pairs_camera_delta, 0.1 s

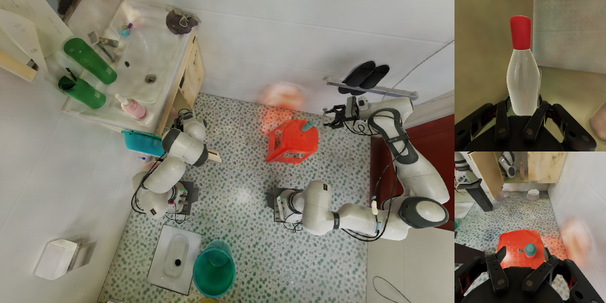R 637 -214 945, -60 1 80, 28 -94 21, 89. L -480 -150 1201, -91 17 38, -8 -97 23, 63. Camera 1550, -3 -23 -97

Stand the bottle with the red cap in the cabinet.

R: position x=+21 y=+6 z=+25 rotation rx=+0.1 ry=+0.6 rz=+0.9 | L: position x=-10 y=+3 z=+13 rotation rx=+0.0 ry=-0.1 rz=+0.2 grip=-40
